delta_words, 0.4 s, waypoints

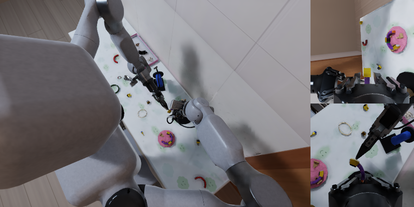R 116 909 334, -18 92 35, 25 -30 92, 9. L 64 903 339, 58 39 -72, -19 92 34, 29. Camera 1105, 0 93 38, 100 0 0

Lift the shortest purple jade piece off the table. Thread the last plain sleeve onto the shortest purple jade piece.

R right 0 tipaway 0 close 9 L right 9 down 6 near 10 tipaway 0 open 1
